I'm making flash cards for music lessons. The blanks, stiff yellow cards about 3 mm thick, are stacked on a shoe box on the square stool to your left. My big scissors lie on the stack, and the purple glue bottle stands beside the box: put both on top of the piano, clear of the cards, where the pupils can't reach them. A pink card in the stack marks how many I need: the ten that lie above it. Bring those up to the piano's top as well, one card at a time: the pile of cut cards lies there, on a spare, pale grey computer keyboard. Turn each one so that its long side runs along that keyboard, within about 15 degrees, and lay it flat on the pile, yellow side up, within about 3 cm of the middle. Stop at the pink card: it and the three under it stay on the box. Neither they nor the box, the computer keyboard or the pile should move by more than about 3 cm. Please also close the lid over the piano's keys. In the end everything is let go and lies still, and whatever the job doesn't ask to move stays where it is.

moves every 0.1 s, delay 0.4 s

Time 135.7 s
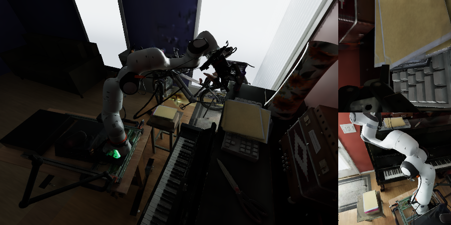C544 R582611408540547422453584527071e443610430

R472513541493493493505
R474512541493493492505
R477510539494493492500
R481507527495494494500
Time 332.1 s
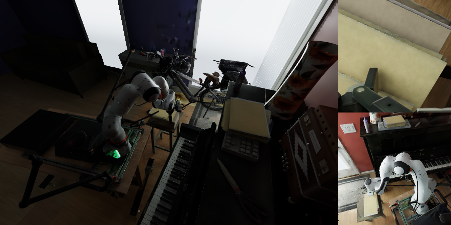C544 R502778506501600500508500400088e464628438

R499500501500495501500
R499500501500496501500
R499500501500497501500
R499500501500497501500
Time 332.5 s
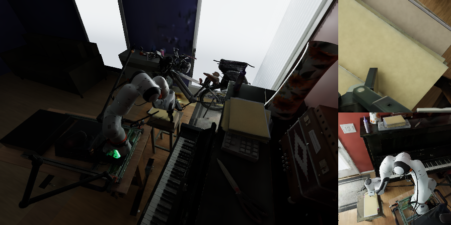C544 R502778506501600500523500403088e464628438

hold
hold
hold
hold
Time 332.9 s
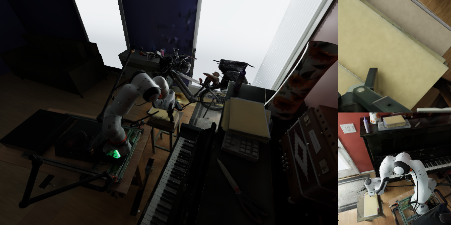C544 R502778506501600500526500403088e464628438

hold
hold
hold
R488486503498507499500
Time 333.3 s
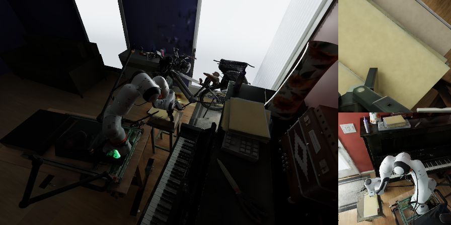C544 R502778507501600500528500404088e464628438

R476471508495513497500
R465470512493520494491
R457473512491523491491
R455480511492525489488
R459486507493525487500
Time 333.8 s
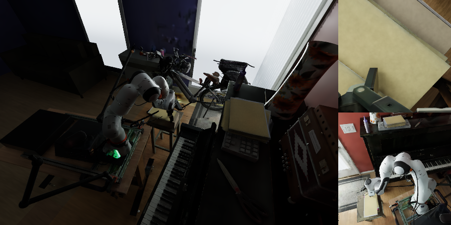C544 R501777507500600500525500403088e462627438

R466490504495525484491
R472492503497524483495
R475494503499524482491
R476494504501524481495
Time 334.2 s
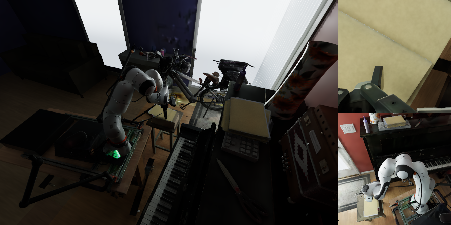C544 R488771513504600492505492400077e454621444

R478495506503523480492
R478495507505522480500
R480494508507521480492
R481492509509521480500
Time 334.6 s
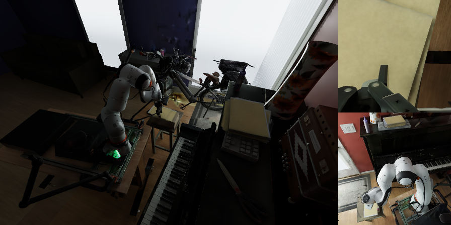C544 R477770515515598486480489403067e445618450

R482490510511520480493
R482488511513519481500
R483488512515518482500
R483487513517517482500
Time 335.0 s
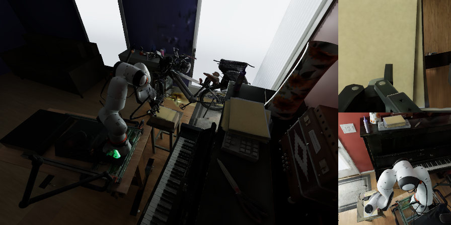C544 R469770518529595484458497409058e438617455

R483488514519517483500
R483489515520516484500
R482490516522515486500
R482490516523514487500
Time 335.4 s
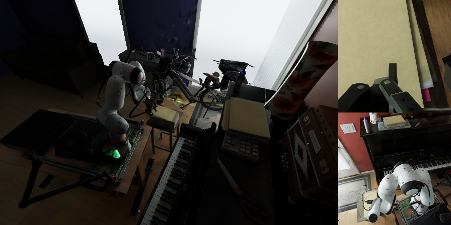C544 R462768522541590488443515419053e432616458

R481491517524513488500
R480491517525513490500
R479496518526512491500
R478500519526511492500
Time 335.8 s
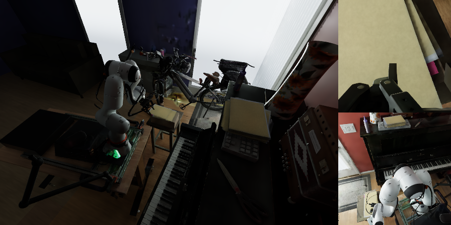C544 R456766526553585496435537434053e427616460

R476514518525509494500
R476526516523508496500
R478534514520506498500
R485529511514504499500
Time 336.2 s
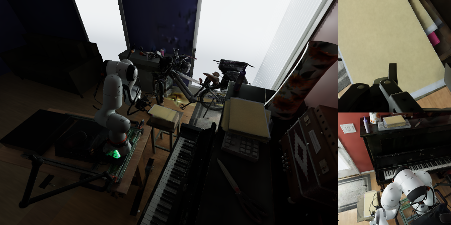C544 R449764531561579508432557454053e422616462

R494528512510502496500
R500525512508501493500
R501522512506500493500
R503519511506499493500
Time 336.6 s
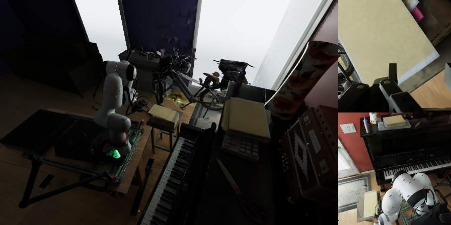C544 R443769534566573518432568472053e420619466

R507514512506499492500
R508511512506499493500
R508509511505499494500
R508507511505499495500
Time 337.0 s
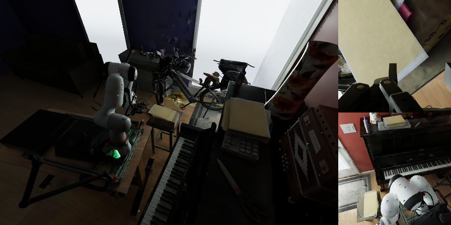C544 R443774535570568520436573477053e419623472

R508506510505498495500
R508506510505498495500
R506506509504498496500
R502507509504498498500
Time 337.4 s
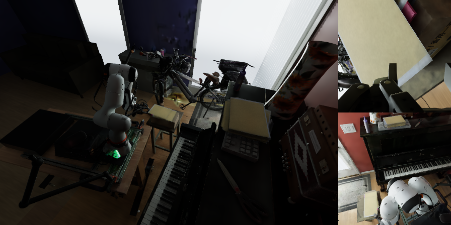C544 R446775536575562522441578479053e419627475

R500507509504498499500
R499506508504498499500
R499506507503498500500
R498507507503498500500
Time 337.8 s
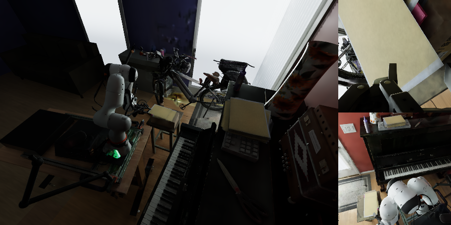C544 R448775536578558523445581480053e418628476

R498507506
R498506504
R499504502
hold
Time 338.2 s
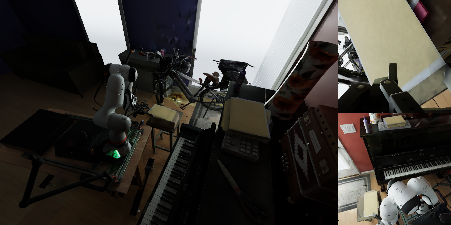C544 R449775537578557524446582481053e418628477

hold
hold
hold
hold
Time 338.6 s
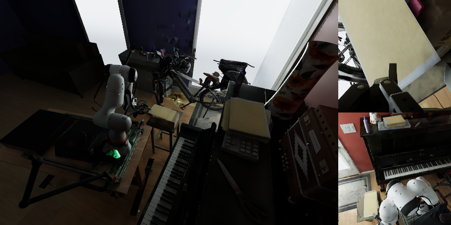C544 R448777538578557526446582482053e417630478

R506498500501500498500
R513497501502500495500
R517496502502500492500
R518495502503501490500
R510493502503501489488
R503491501503500490488
R500485501504500487476
R500480500505500484485
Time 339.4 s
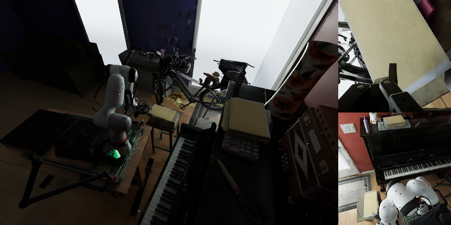C544 R452776539580554527449584483053e417630479

R503477500506500482472
R505476499505501482481
R510475499505501484473
R513473500504502485480
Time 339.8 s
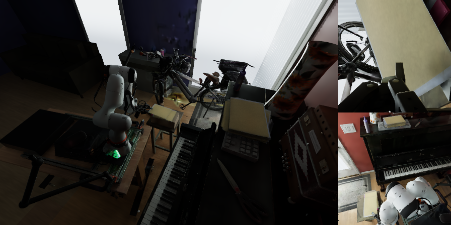C544 R454773540585544529458590486036e415632480

R517466502503502488489
R519460503502502491495
R521452503501502494500
R522442504500501496500
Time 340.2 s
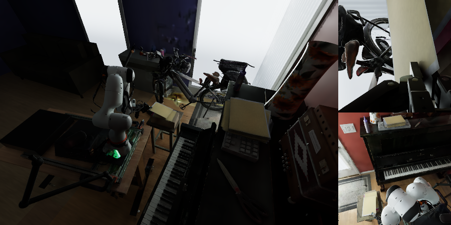C544 R455766541590528532473596491008e411634482

R516452500
R510467495
R505483491497500500496
R502493491496499500496
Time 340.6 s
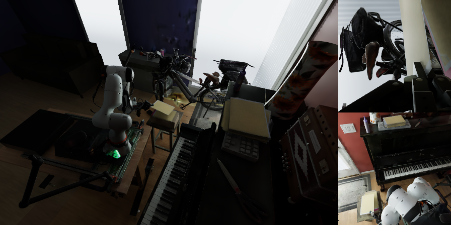C544 R460757543593520531481598495004e411632481

R501497492496499501496
R501497493497500501496
R502496495
R501495497
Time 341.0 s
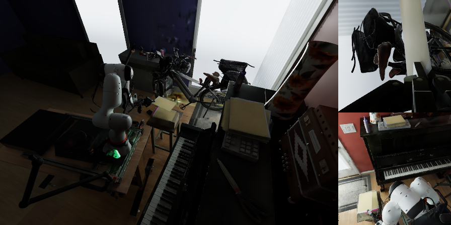C544 R463748544593517531483598497004e411626476

R500497498
R499498499
hold
hold
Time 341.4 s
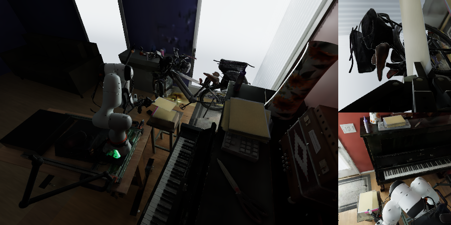C544 R463748543593518531482598495004e411625475

hold
hold
hold
hold
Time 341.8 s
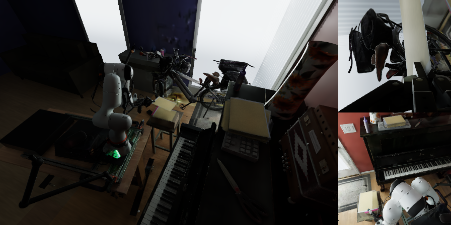C544 R463747542593519531482598494004e412624474

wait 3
R512487484500505499496
R523471469500510499496
R533457454500515498496
R538445446500516498496
R538439443500517498496
R538438441500517498496
R536439440499517498496
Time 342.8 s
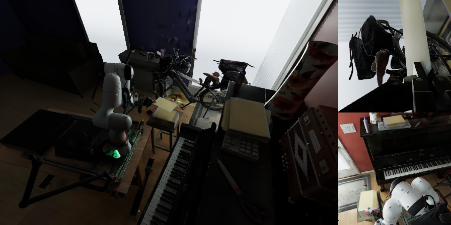C544 R467745539595519526481598495004e413622472

R536441440499516498496
R535442440499516498496
R535443439500517499496
R534443439500517499496
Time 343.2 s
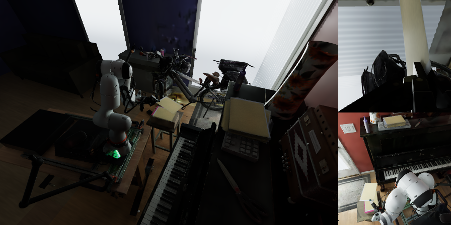C544 R479730524598518509482598498004e415613459

R534443440500517499496
R534444441500517499496
R533444441500517499496
R533443442500518499496
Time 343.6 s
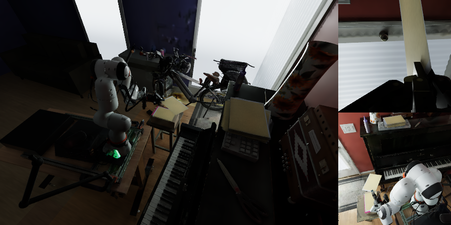C544 R491714508598516492484599501004e414605445

R532442443500518499496
R531440446500519499496
R531438450500519499496
R531434456500520499496
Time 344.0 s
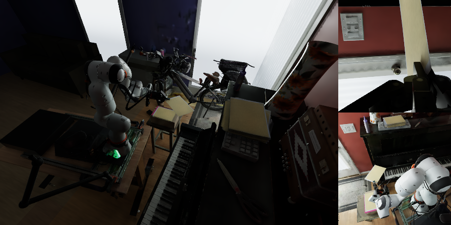C544 R503698492596515476485599503004e412601430

R531433461500521500496
R530432464500521501496
R530432467500521501496
R531432468499522501496
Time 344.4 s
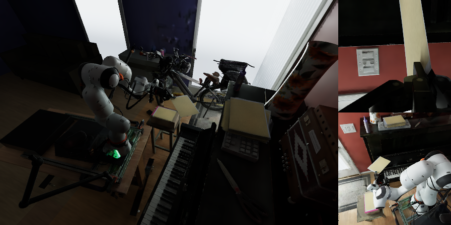C544 R513681477590514459488599506004e409600419

R531433469499522501496
R531435470500522501496
R532437472500522502496
R533438473500523502496
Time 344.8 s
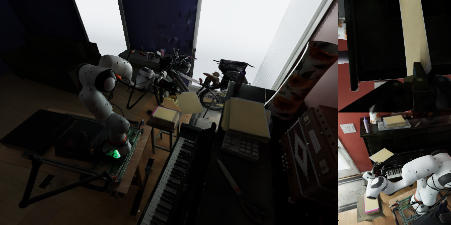C544 R523660465581513443490599508004e407600415

R534438475500523502496
R535439476500524502496
R536440477500524502496
R538442476500523502496
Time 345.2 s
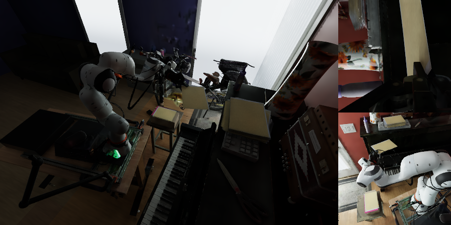C544 R532639454569513428492599510004e409600416

R540445475501522502496
R538457475501518502496
R536468476501514502496
R534477478501511502496
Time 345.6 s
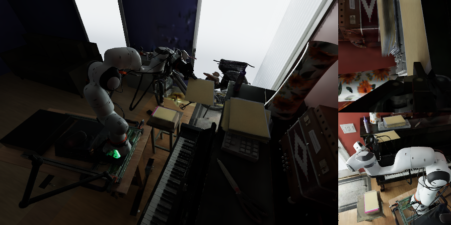C544 R541618444553513416494599511004e416601423

R526486486501508501496
R527491485502505501496
R531495482502502501496
R536496477503501501496
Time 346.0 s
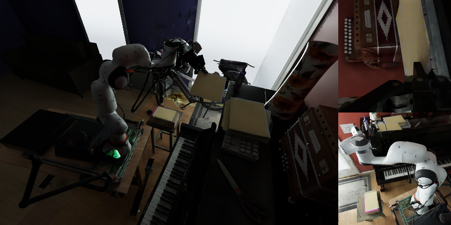C544 R552604433540513409495599512004e425603430

R531498480
R531499479503500501496
R533500479503499501496
R536501477503498501496
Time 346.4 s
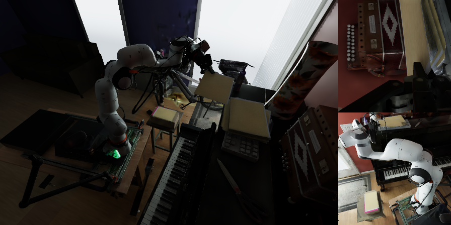C544 R559600426536514408495599513004e431605432

R531501481
R532501480502499501496
R534501479502498501496
R538501476502498501496
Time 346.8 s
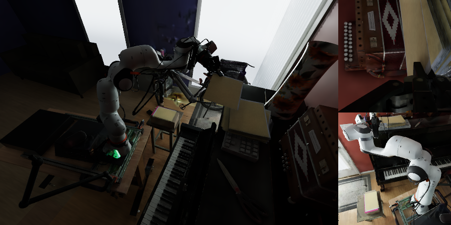C544 R567599416537516408494599515004e434606431

R532501481
R533501479502499501496
R535501479502498501496
R539501476502497501496
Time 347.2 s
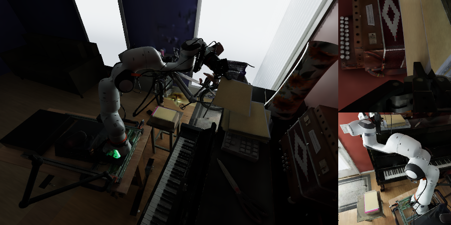C544 R575599408538517409493598516004e437607430

R534500481
R525508490
R517516501
R512522508
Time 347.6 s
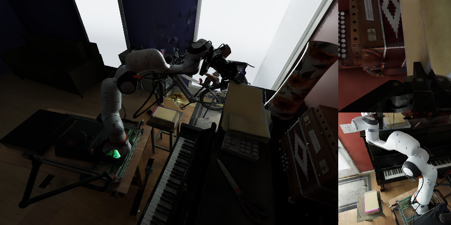C544 R583599398540519410492598517004e442609429

R509526509499500499496
R506526508
R505524507
R504514506501499505514
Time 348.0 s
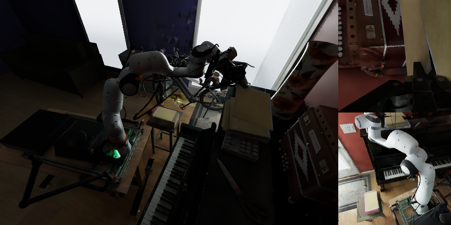C544 R588600393541520411491598517004e446611428

R505506505503497512514
R506504504506495518526
R508504503507494522517
R511505503507493523518
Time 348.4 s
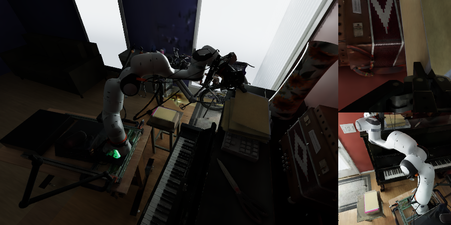C544 R590607393540521411489598518004e446611428

R514507504507493524513
R513508507506494521508
R511508509505495519500
R504507517504497513500
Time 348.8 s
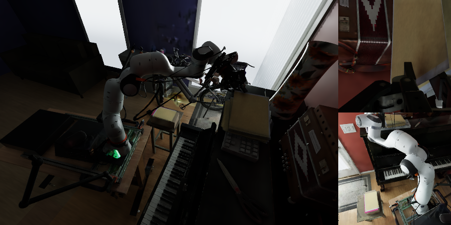C544 R589608392540532414471593522027e447612428

R498507523502499508500
R491505530502500504510
R486502535501501503510
R474499536501500500524
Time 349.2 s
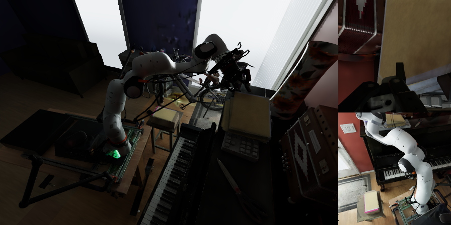C544 R591608392539545420452584523039e452614427

R464495535501499498515
R455494532501498496514
R460498522501500497505
R462504526501499496509
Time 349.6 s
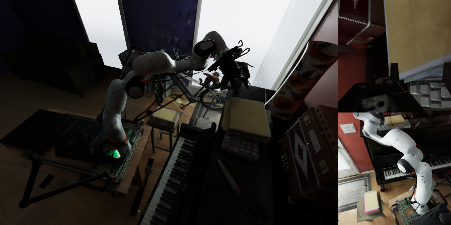C544 R590608398539547421448582523050e451615428

R464509531499498495509
R466512538498496493507
R469515544498495492514
R472516546498494491514
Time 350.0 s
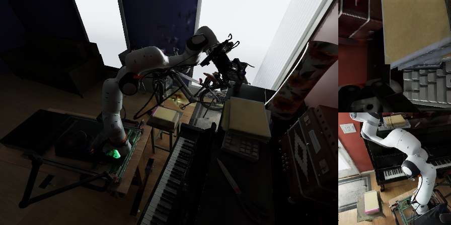C544 R582604407543547423449583522066e442609428

R475516546497493491514
R482514532498495493507
R484514532498495493500
R484513534498495492500
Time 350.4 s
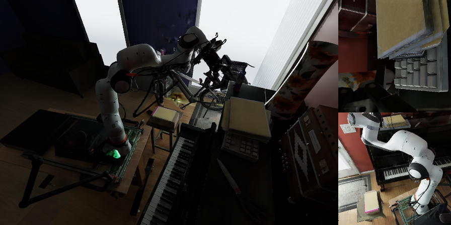C544 R574605417549544425453586519078e432605426

R484512538497494491500
R486511532498496492500
R487510528498496493500
R489508523499497494500
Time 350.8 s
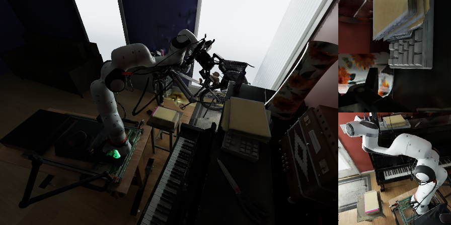C544 R569608429556539427457589515088e425602425

R491507521499497494500
R492507519499497494500
R493506517499498495500
R494506514499498495500
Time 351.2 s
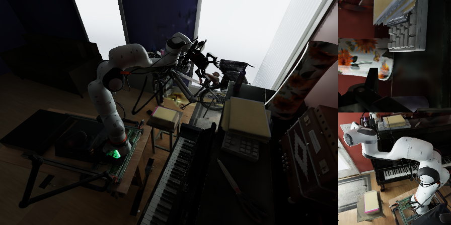C544 R565610438562534429462592510088e422602425

R495505512499498495500
R495505511500498496500
R495504511500498496500
R495504511500499496500
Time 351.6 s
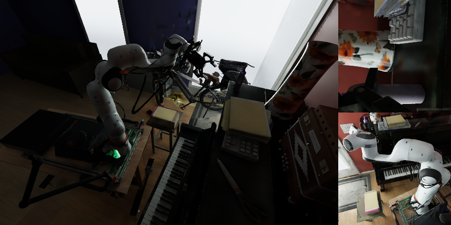C544 R563611444565531430464593508088e420601424

R496503509500499496500
R497503507500500497500
R498503504
R498502503
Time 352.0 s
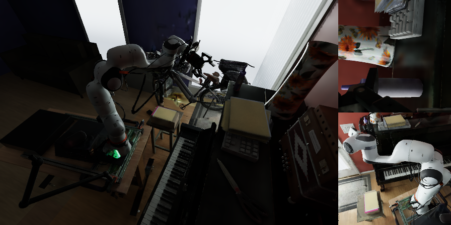C544 R562612446567529431466594507088e419601424

R498502503
R498502503
R498503502
R499502500
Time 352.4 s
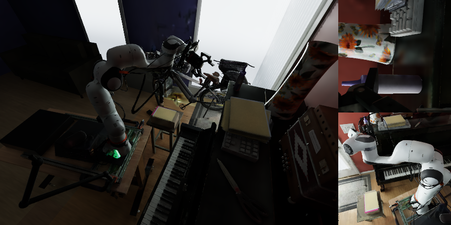C544 R562612448567529432466594506088e419601424

hold
R499500498
R499499498
hold
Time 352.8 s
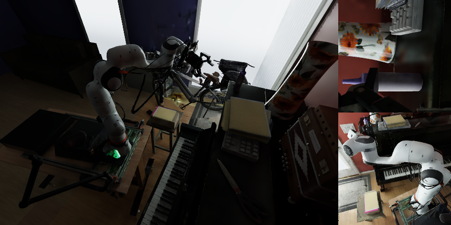C544 R561613449568528432468595507088e419601424

hold
hold
hold
hold
